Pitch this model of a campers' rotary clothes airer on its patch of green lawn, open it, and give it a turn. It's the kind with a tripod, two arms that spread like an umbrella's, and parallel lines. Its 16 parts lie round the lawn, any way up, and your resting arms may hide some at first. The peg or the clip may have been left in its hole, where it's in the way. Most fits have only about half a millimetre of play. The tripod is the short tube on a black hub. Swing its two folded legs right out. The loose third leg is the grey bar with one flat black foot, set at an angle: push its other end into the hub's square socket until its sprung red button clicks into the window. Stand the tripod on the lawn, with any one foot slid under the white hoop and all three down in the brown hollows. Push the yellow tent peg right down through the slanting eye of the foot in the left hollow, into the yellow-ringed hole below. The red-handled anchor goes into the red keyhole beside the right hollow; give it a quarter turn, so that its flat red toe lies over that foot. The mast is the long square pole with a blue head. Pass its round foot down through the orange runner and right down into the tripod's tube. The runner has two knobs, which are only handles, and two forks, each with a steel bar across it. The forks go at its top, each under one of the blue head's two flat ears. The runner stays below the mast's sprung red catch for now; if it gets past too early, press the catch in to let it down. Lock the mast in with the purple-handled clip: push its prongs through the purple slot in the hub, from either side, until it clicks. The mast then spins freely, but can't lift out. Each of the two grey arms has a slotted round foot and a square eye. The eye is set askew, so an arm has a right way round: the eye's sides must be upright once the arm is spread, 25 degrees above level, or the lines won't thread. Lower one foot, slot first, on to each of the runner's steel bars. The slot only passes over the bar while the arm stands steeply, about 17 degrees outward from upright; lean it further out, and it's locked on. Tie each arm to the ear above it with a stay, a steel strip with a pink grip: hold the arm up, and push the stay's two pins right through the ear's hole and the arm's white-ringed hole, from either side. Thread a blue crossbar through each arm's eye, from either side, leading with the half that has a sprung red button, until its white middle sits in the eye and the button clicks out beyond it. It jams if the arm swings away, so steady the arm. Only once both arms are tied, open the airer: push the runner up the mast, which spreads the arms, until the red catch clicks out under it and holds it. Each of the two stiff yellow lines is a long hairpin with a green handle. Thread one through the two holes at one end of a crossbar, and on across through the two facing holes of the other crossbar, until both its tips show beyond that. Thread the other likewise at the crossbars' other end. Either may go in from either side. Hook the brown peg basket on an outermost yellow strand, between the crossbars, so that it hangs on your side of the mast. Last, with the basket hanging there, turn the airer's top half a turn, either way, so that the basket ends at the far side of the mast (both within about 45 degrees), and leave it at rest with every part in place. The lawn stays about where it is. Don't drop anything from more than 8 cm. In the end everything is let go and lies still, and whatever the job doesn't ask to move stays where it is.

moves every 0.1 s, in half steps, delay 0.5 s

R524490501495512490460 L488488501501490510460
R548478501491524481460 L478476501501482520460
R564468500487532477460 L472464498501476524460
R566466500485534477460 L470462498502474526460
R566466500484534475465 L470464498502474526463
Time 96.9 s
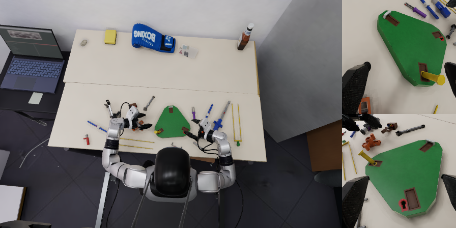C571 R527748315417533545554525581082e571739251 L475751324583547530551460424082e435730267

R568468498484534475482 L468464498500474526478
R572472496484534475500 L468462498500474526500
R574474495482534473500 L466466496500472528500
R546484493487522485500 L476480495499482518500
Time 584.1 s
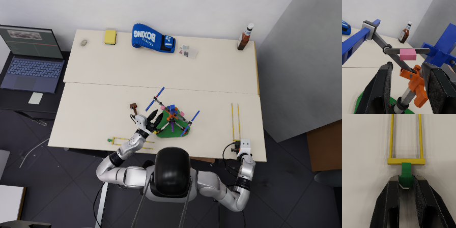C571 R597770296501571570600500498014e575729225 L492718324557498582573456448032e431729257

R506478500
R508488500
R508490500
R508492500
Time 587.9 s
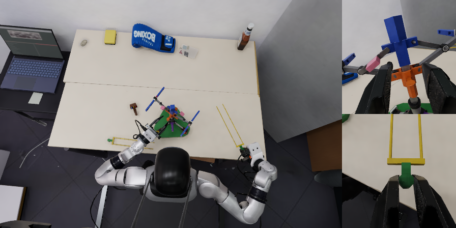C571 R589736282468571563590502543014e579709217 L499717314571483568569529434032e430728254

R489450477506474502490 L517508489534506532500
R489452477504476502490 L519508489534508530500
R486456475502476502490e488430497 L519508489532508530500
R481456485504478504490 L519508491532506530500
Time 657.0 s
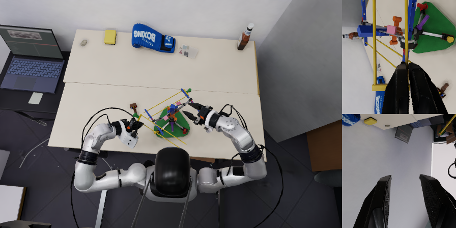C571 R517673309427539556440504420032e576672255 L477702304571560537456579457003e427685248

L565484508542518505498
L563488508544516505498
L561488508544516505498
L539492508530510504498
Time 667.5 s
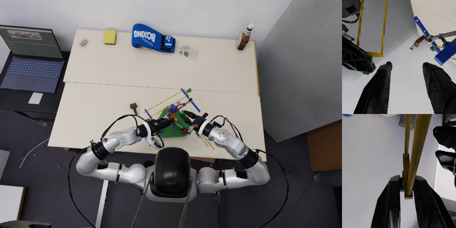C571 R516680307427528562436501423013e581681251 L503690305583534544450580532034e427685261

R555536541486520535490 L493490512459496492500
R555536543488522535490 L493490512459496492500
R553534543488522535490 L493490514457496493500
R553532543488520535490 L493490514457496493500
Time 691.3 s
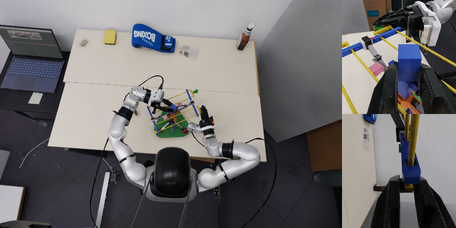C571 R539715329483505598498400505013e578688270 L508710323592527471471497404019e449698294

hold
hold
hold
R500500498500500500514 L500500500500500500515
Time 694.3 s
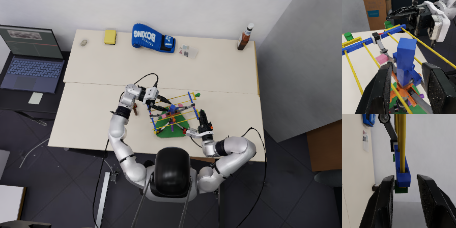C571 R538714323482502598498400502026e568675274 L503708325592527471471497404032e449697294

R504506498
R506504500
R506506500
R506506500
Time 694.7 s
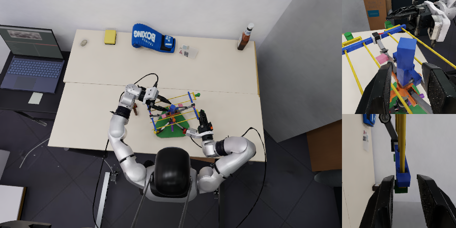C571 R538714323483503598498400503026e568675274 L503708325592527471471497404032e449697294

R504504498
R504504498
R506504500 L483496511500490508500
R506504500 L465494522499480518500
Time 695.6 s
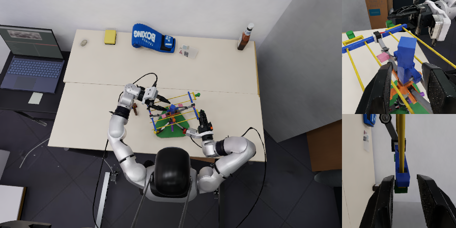C571 R538714323482503598498400503026e568675274 L500707327592531476475497403032e448695293

R506504500 L493516518494468530500
R504504500 L495518518494468532500
R506504500 L495520520494468532500
R506504500 L501524518495474524500
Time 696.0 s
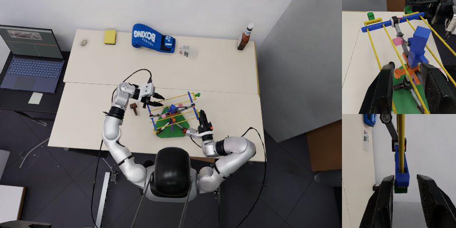C571 R538714323482503598498400503026e568675274 L496706331588547493496494400022e446689290

R504504498 L507526512495482516500
R504504498 L508524507497488510500
R506504500 L508518507499492510500
R506504500 L510516505498492508500
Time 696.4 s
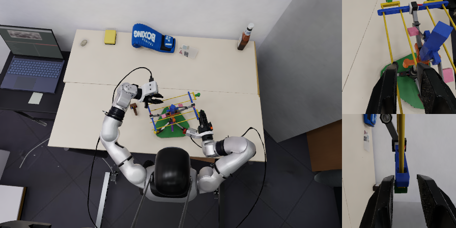C571 R538715323482504598498400503026e568675274 L495707335578562509516494401021e446685289

R504506500 L512514507498492508500
R504504500 L508512503498494506500
R506504500 L506508502
R506504498 L502504500
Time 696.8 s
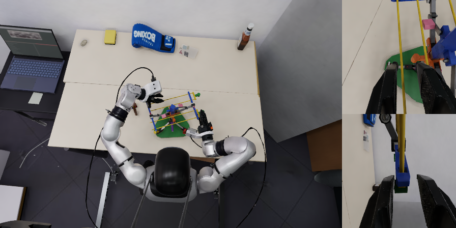C571 R538714323483503598498400503026e568675274 L496711337571569515525495403021e447683289

R504504500
R504504500
R506504500
R506504498
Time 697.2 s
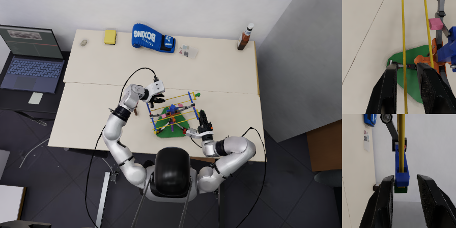C571 R538715323483504598498400503026e568675274 L497713338568571517529496404021e449683290

R506504500
R504504500
R504504500
R506504500
R506504500
R506504500
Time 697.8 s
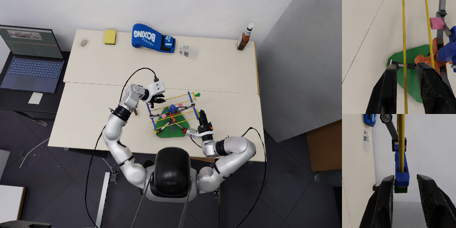C571 R538715323483503598498400503026e568675274 L497713338568572517529495404021e449683290

R504504500
R504504500 L508508503
R504504500 L514514505
R506504498 L516516505
R506504498 L512512507
R506502500 L508510505
R506504500 L508510505
R504504500 L508510505
R504504500 L510510505
R504502500 L508506503
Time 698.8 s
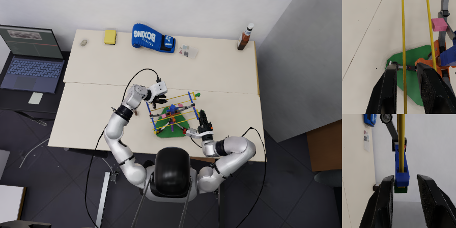C571 R538714323483503598498400503026e568675274 L500716338567572516529495404021e450684291

R504502500 L504502504502500498480
R504504500 L500500504502498498480
R506502500 L500500502500500498492
R506502500
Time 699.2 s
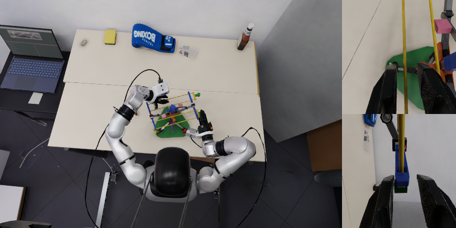C571 R538715323483504598498400503026e568675274 L501718339567572516529495404021e451685292

R504502500
R504502498
R504502500
R504502500
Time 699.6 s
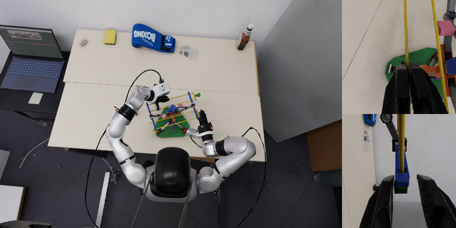C571 R538715323483504598498400503026e568675274 L502718339568572517529496404003e451685292

R504502500
R506502500
R504502500
R504502500
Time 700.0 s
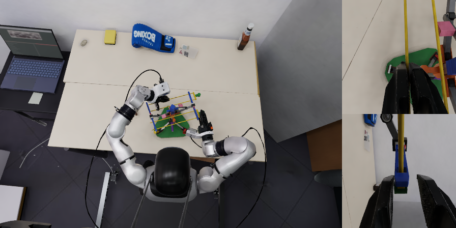C571 R538715323483504598498400503026e568675274 L502718339568571517529495404003e451685292

R504502500
R506502500
R506502500
R504502500
R504502500
R504502498
R504502500
R510506501 L496500498
R516510503 L492500498
R526510506 L490500497
R535506510e557536448 L492500495
R527500508e547532455 L494502494
R516496507502496496500 L496502496
R512496507502494496500 L496502496
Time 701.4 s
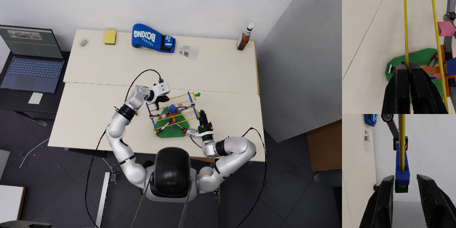C571 R539715323483504598499400504026e570676272 L501718339568571517529495405003e451686292

R523500509 L494502496
R512502505 L494502496
R508502503 L496502496
R510502503 L496502496
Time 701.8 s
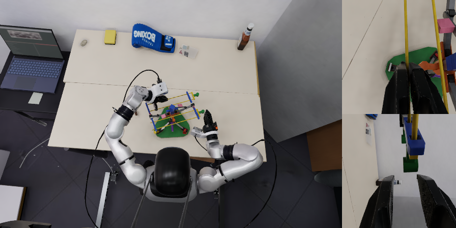C571 R544716324484505598499400505026e578681265 L500718339568571517529495404003e450686291

R516502505 L496502496
R514504505 L496502496
R514504505 L496502498
R508502503 L496502498
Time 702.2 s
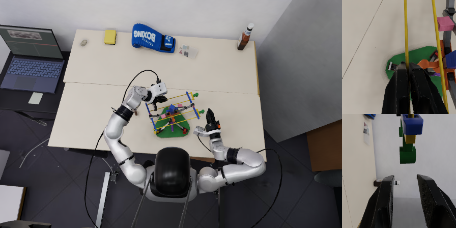C571 R547716325483504598499400504026e581684260 L499718339568571517529495404003e449686291

R502502502e505512490 L498502498
L498502498
R498496500 L498502498
R496488502 L498502498
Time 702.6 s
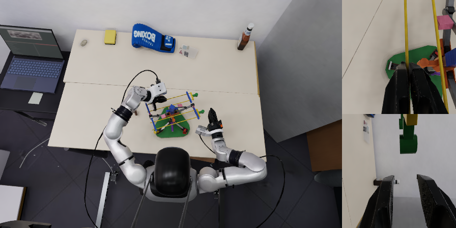C571 R550716326483504599499400504026e582686257 L499718338568571517529495404003e449685291

R498496500 L498504498
R498498500
hold
R498496500
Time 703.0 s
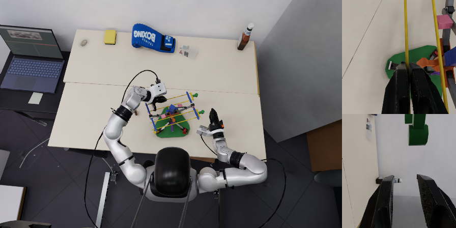C571 R551717326484505599499400505026e583687255 L499718338569571517529495404003e448685291

hold
hold
R496498500
hold
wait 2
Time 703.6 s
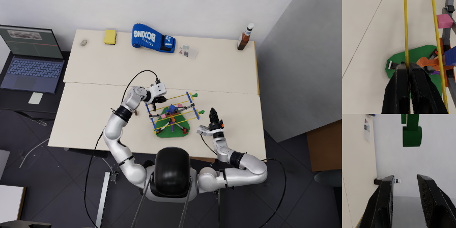C571 R552716326484505599498400505026e583687255 L499718338568571517529495404003e448686291

hold
hold
hold
hold
hold
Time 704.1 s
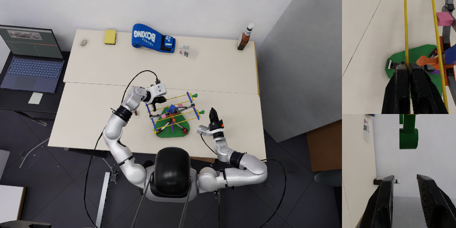C571 R551716326483504598498400504026e583687255 L498718338568571517529495404003e448686290

L498500500
L494500500
L494500498
L494500498
L496500498
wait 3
L500500500500500500516
L500500500500500500516
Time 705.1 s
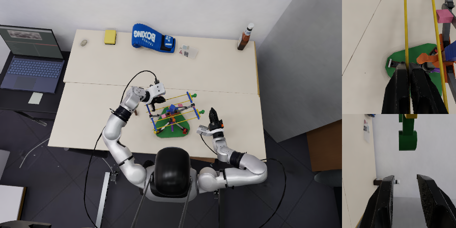C571 R551716326483504598498400504026e583687255 L497718338568571517529495404003e448686290

L500500500500500500511
hold
hold
hold
hold
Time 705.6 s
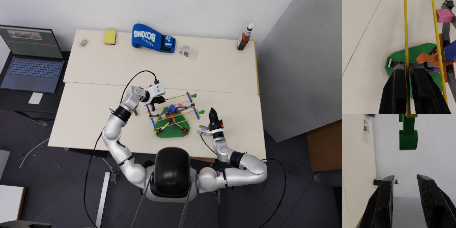C571 R551716326483504598498400504026e583687255 L497718338568571517529495404016e447686290

L480478495
L459458488
L465464492
L484484497
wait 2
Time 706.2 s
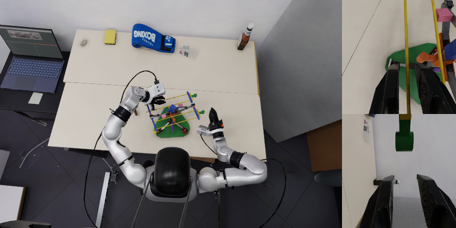C571 R551716326483504598498400504026e583687255 L496717337568571516528495404017e447685290

hold
hold
hold
hold
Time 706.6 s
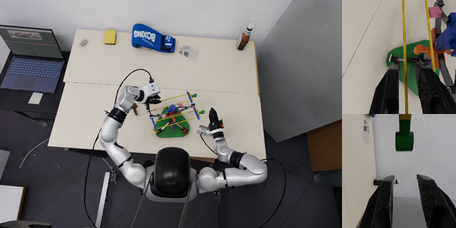C571 R551716326483504598498400504026e583687255 L492713336568571516528495404017e445683288

hold
L476480493510506507511
L449460487521514515511
L443460485529520520507
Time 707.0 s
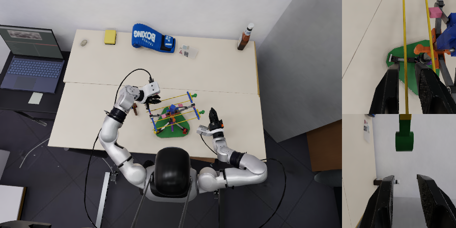C571 R551716326483504598498400504026e583687255 L492713336568571517529495404017e445683288

L453474487529524522500
L459492488530524524500
L461502490532524524500
L461514490532526524500
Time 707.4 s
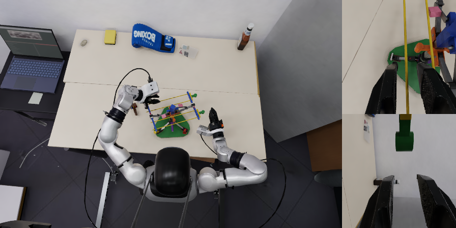C571 R551716326483504598498400504026e583687255 L488709336567572520527501404026e444682286

L463522490532526524500
L465532490530526524500
L467536492529524522500
L472536494527524520500
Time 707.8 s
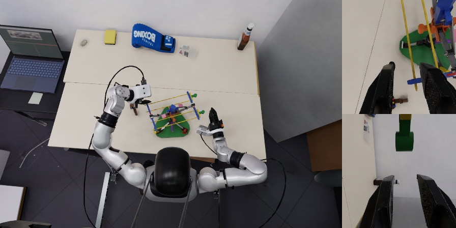C571 R551716326483504598498400504026e583687255 L479705334560576525513522403027e439681280

L476536493525522518500
L476540493527522518500
L471546492529522518500
L469556492531524520500
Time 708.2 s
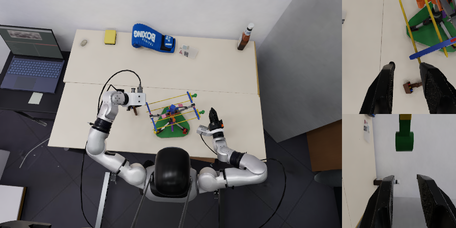C571 R551716326483504598498400504026e583687255 L471709333553578532496540408027e434682275

L469560492531526522500
L471568490531528522500
L471572490531528522500
L483552491521520515500
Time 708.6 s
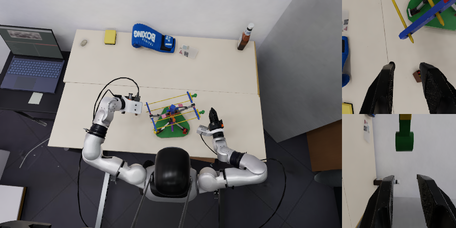C571 R551716326483504598498400504026e583687255 L465715332548578540482553417027e430685270

L485552491519518511500
L482562493519516511500
L477568489517516513500
L478568493519514513500
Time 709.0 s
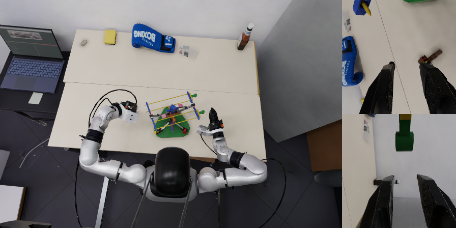C571 R551716326483504598498400504026e583687255 L458727331544576549463564433027e428688265

L480572495519514513500
L480574497517512513500
L484552499513508509500
L488544503510506505500
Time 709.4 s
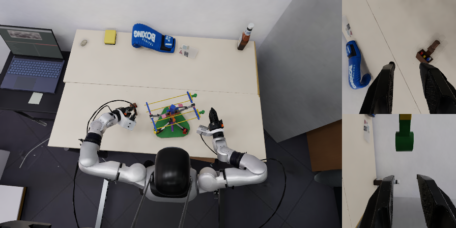C571 R551716326483504598498400504026e583687255 L454737331543573553452568445027e427690264

L494540506508504503500
L496540506506502504500
L494532504
L494528502502500502500
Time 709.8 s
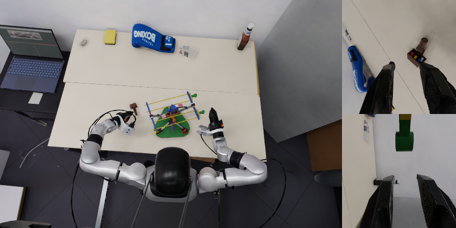C571 R551716326483504598498400504026e583687255 L452748330543570557443570457027e427692266

L494524502502500502500
L494524500
L494522500502500502500
L494522498
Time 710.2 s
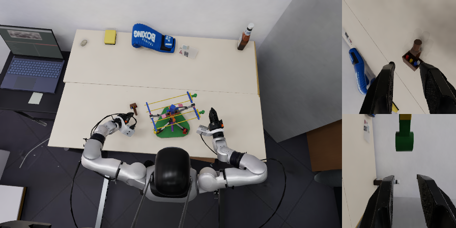C571 R551716326483504598498400504026e583687255 L452754332544568559440571462027e427694269

L494520498500500502500
L496516496
L496510494
L496508494
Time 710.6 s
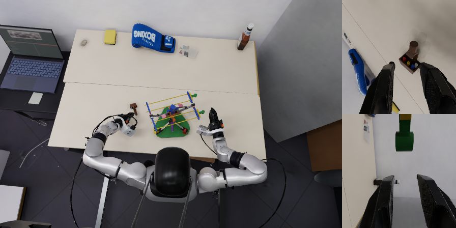C571 R551716326483504598498400504026e583687255 L452757333544567560439571465027e427696271

L496508492
L496508492
L496508492
L496508492
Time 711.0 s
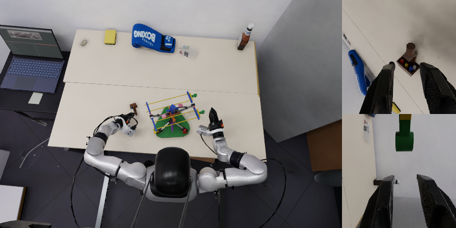C571 R551716326483504598498400504026e583687255 L452759333543567560438571466027e428698272

L496508492
L496506492
L496506492
L496508492
L496508492
L496506492
L509528509
L519544523
L513540521
L499528516
L501524514
L500520508498498498473
L494510502498498500473
L492506497498498498486
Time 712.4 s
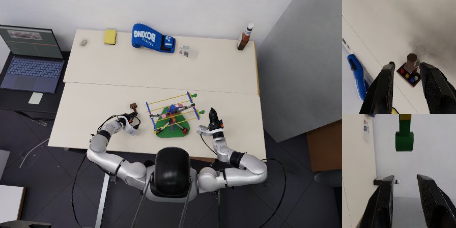C571 R551716326483504598498400504026e583687255 L455764337544567559438571466027e430701276

L496506492498498498489
L498506494498498498489
L498506492498498498489
L498490492
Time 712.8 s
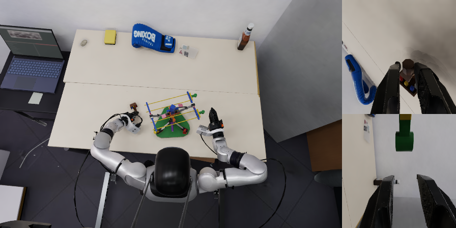C571 R551716326483504598498400504026e583687255 L456766339543567560437570466012e431703279

L498474492
L500462494
L506460494
L506476494
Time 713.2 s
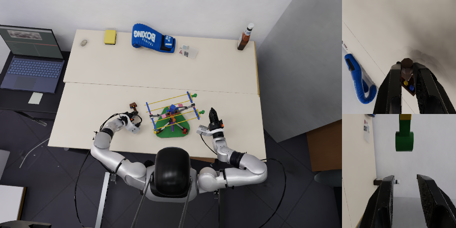C571 R551716326483504598498400504026e583687255 L456766339543567560438571467012e431703278

L506492494
L504500494
L504500496
L502500496
